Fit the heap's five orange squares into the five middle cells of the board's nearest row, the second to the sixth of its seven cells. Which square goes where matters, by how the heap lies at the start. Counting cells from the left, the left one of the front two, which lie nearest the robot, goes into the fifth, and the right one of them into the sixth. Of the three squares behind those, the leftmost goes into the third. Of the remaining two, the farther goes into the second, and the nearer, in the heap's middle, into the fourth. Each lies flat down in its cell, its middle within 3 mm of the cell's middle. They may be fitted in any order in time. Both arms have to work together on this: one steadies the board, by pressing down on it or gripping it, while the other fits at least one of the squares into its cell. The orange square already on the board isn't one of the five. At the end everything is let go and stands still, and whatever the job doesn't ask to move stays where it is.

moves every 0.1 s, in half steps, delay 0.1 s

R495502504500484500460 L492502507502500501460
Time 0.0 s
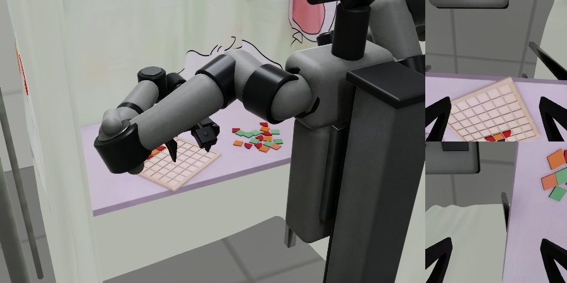C532 R564680572500600501455499589089e637594548 L483682528502600500412502453089e458623447

R488506505500468500460 L485506510504502502460
R491508504498468499461 L480506517505504503460e495486509
R495510506498474499481 L480506517505504503460e494478512
R491510509498476499500e488484501 L480504517504504502462
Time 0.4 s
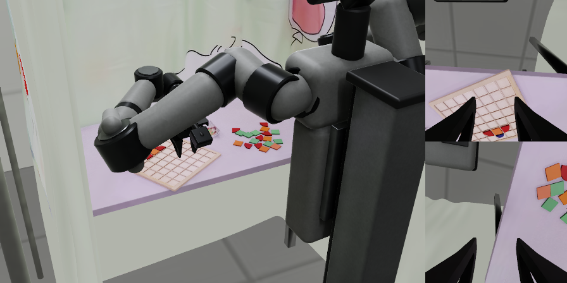C532 R561681573500600502440498580037e637593548 L480683531501600504412503453030e458623449

R495508502496484498500e487482502 L484506510501502503478
R486502506499482502500 L490508511502502501500e497488510
R480502508500476504500 L487508511504504502500e496484512
R487510507499474502500 L478506516504502505500
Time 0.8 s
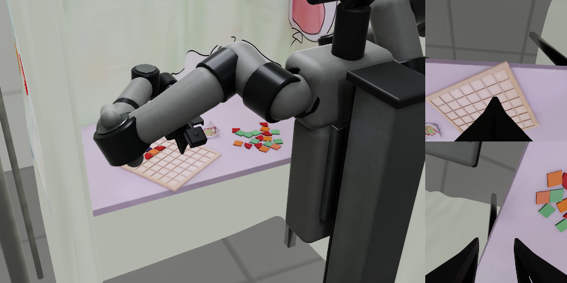C532 R561682575500600501430499571035e635590548 L477684534500600505411503454000e457622451

R491508504498482499500 L486504509
R488508501498482499500 L490506511502504501500
R487508502500478500500 L484508514
R487510504497474501500 L480510517504502502500e500500513
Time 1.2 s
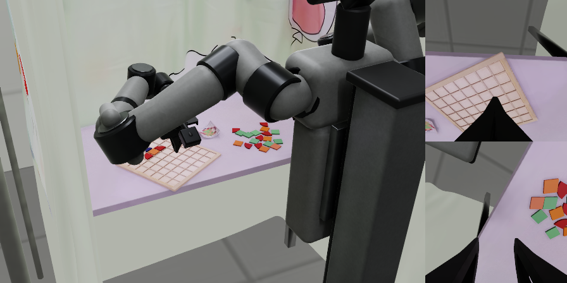C532 R559684576500600502421499561035e635591549 L472684537498600507411502454000e457622452

R490508502497482501500 L488508510e498492508
R491508504498484499500 L491506509502504501500
R488510501498478499500 L483510511502502501500
R487512504497474501500 L483512516504502502500
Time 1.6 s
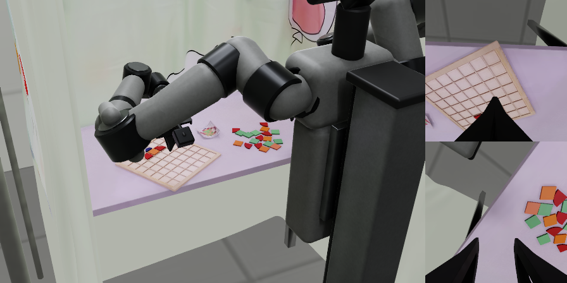C532 R558685578500600502415499552035e634592549 L469685540497599509411501454000e457622454

R490510502497482501500 L493510510
R492510503498482499500 L493510510503504499500
R488510501498476499500 L484510514504504500500
R487512504498474499500 L477510517
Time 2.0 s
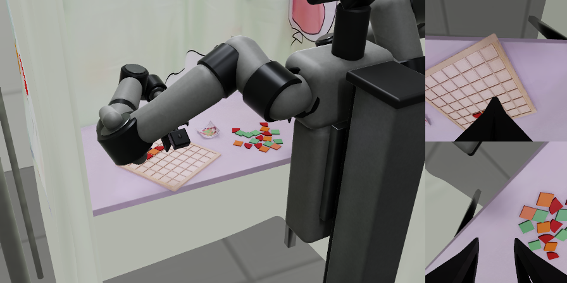C532 R557687579500600502408499540035e633593551 L466687542497599511411502455000e458625456

R490508502497484501500 L492508511
R491508500497484501500 L492508511504502502500
R488510501498478499500 L486508513504504502500
R487512504500474500500 L480512517504504502500
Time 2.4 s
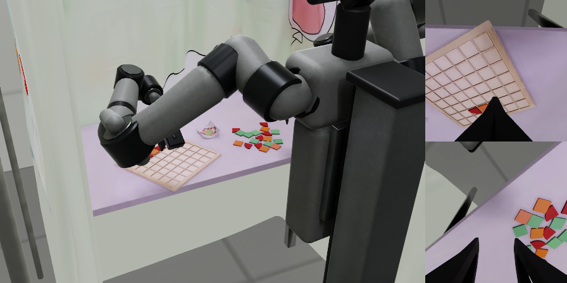C532 R556689580500600502403500526035e631594552 L462688546495599514410502456000e459628459

R488510501497482501500 L490510511
R491510500497482501500 L492506511504502502500
R489510503499478502500 L486510513
R486512502497474501500 L480512517504502502500
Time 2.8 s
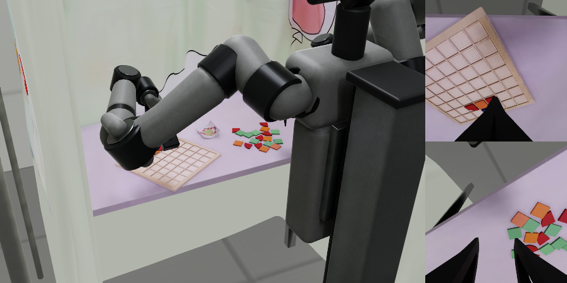C532 R555690582501600502401501512035e630596554 L458690549494599516410501456000e459631461

R487510500497482501500 L490510511
R487508500499482502500 L491506513
R486510502499476502500 L486512513502504501500
R487512504499474502500 L482512518505504503500
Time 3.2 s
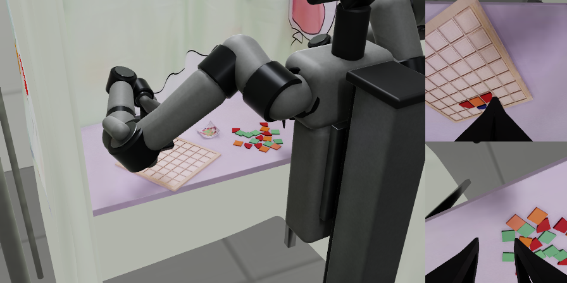C532 R554692582501600502400501500035e628598555 L456692551493598517410501457000e460633464

R487510500497482501500 L492508511e499496506
R488510498497482501500 L494514508e497492505
R486510502497478501500 L484514510502500501500
R486512502496476503500 L475510514503500504500
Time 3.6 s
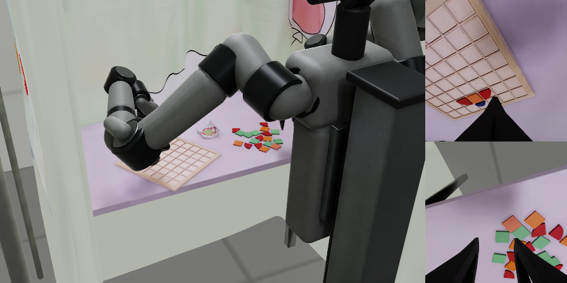C532 R553694584502600502401502484035e625600557 L452694554492598520409501458000e461635466

R488508498498482504500 L493508510
R488510498497482501500 L493512510502504501500
R487512500497478501500 L485512515e499494511
R484512501497474501500 L484516514504502500500e496488512
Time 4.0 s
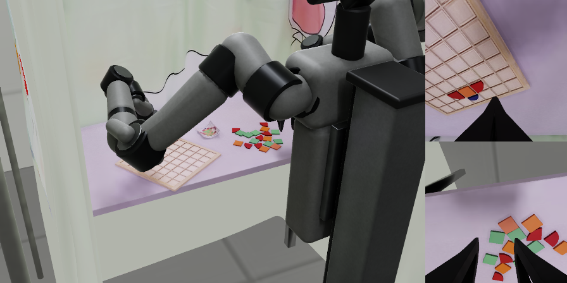C532 R552696586501600502404502472035e622602558 L448695558491597523409501458000e462637469

R488508496497482501500 L488508510
R488508498497484501500 L485508508
R488512501496478503500 L482512513503500504500
R487514500496474503500 L484512518e500492513
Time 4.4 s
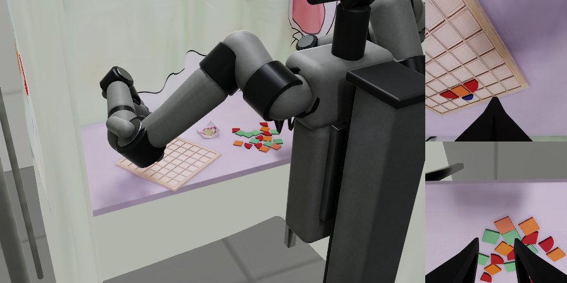C532 R551698587501600502409502459035e619604560 L444697560490596525409501458000e462636471

R489510494497482501500 L493510510e495482509
R488508494497482501500 L485508510504502502500
R488510498497478501500 L480510512
R488514501497476501500 L480516512503502504500
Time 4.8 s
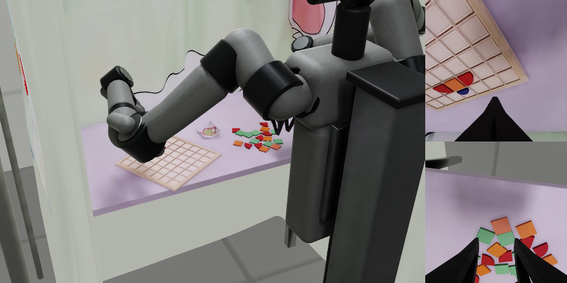C532 R550700588501600503415502447035e617607561 L441699563489596527409501459000e463635474

R489510494497482501500 L493510514e499488511
R489510494497484501500 L495510513e497486510
R490510497497480501500 L487510511504502502500
R490510497496480500500 L483512511
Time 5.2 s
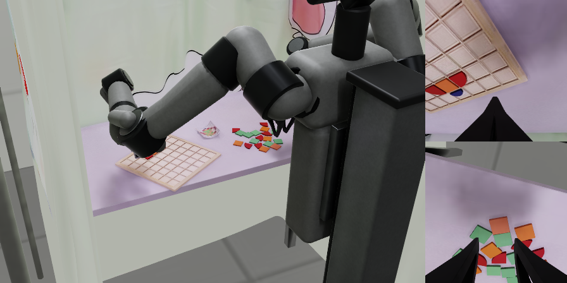C532 R549702589501600503423503436035e614609562 L438701565488595529408501460000e463633477

R490510493496482500500 L491510513
R492508494497488501500 L497510510
R493508492496488500500 L497508510504502502500
R496506495496488500500 L495510509
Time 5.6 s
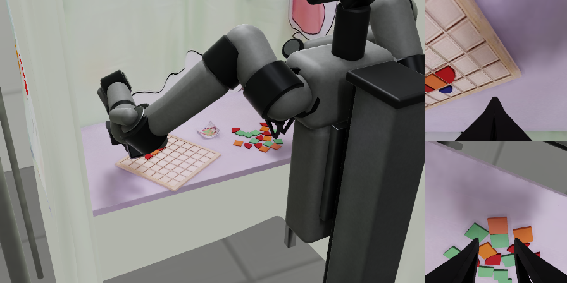C532 R548704590501600503430503429035e611611562 L435702568487594531409501459000e464633479

R491506495497488501500 L495512504
R494508495497488501500 L497512505
R495508493496488500500 L498508508502502501500
R497508492496494500500 L502506505
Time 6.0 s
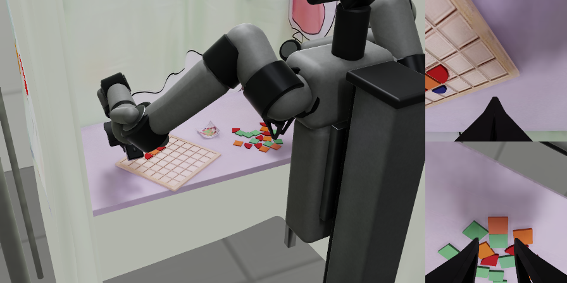C532 R547705590500600503436502423035e610613563 L433704569487594531409501459000e464633481

R496508491 L503510499e496486500
R495510493 L504512497e496484500
R495512493 L502506496
R495512493 L496504495
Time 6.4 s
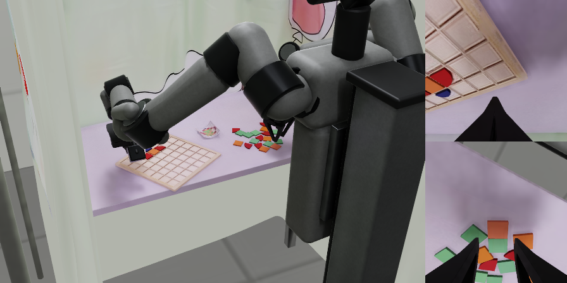C532 R547706590500600503437502423035e610614563 L435706570487594532408501461000e464632482

R497506494 L497502496
R496506495 L499504497
R493508496 L499508497
R494510495 L499508497
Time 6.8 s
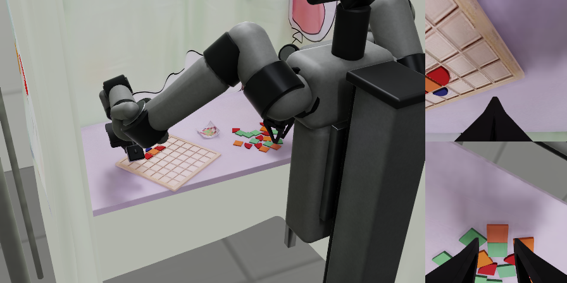C532 R548708590501600502437502422035e609616563 L434706570487594532408501460000e464631482

R495506493 L499506497
R494506495 L501506498e496488500
R495510497 L501508498e497486501
R493508496 L502504496
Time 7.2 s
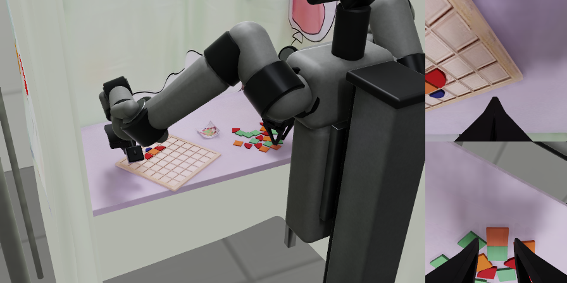C532 R548709590501600502437502422035e609616563 L434707570487594532408501460000e464631482

R494504495 L496502495
R494500495 L500504496
R493500496 L501504498
R493500496 L502504496
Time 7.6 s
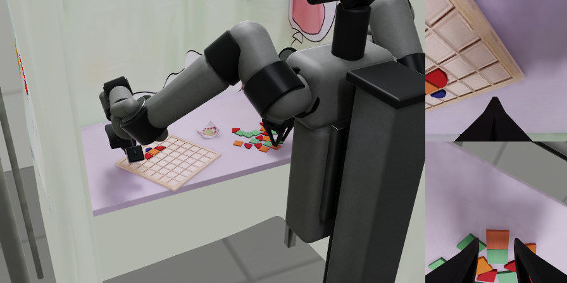C532 R548710590501600502437502422035e609617563 L434706570487594532408501460000e464630482

R493500496
R495500497
hold
hold
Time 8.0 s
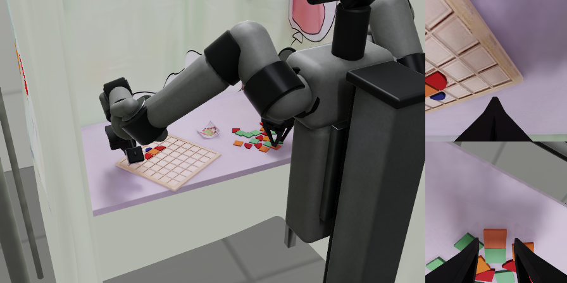C532 R547710589500600502437501422035e608617563 L434707570487594532408501460000e464630482

hold
R502502496
R505506496
R504508497
R501510498
R500510500
R500510500
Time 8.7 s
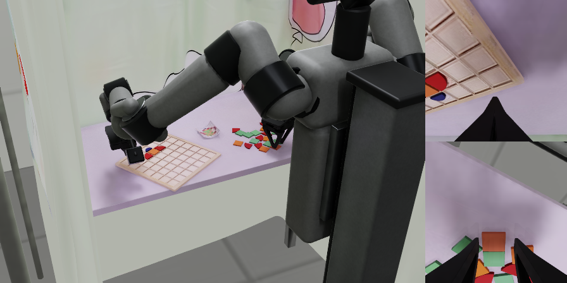C532 R547711589500600501437501422035e608618562 L434707570487594532408501460000e464630482

R500506500
hold
hold
hold
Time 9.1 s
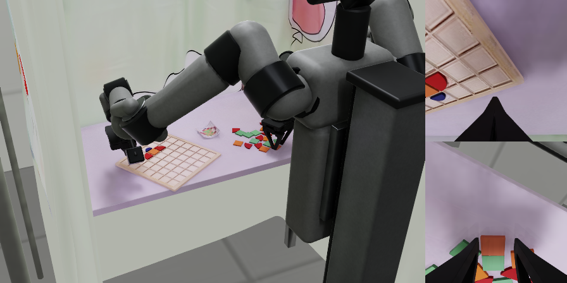C532 R547712589500600501437501422035e608619562 L434707570487594532408501460000e464630482

R501502503 L502506501
R501504503 L505510503
R502504501 L505510503
R500504500 L504510502
R498506499 L502514501
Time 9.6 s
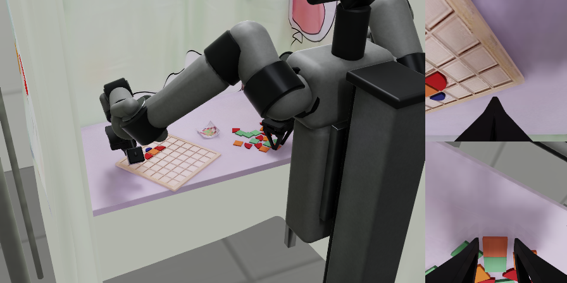C532 R547713589500600501437501422035e608619562 L434707570487594532408501460000e464630482

R501508498 L504514502
R503508495 L504514500
R505506496 L506510501e501490507
R504504497 L506512501e500488509
